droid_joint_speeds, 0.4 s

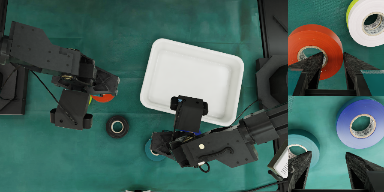R joints 26 18 14 0 59 125, -176 -108 57, 0 -2 -100, -17 -99 2, 42. L joints -4 4 25 0 60 95, -19 125 91, -1 0 -100, 16 99 0, 24. Camera -137 3 676, 16 -3 -99, 1 -100 3

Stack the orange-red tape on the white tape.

[-0.06, 0.28, -0.41, 0.00, 0.13, -0.06, 0.36, -0.07, -0.32, 0.44, 0.00, -0.09, -0.08, 0.85]
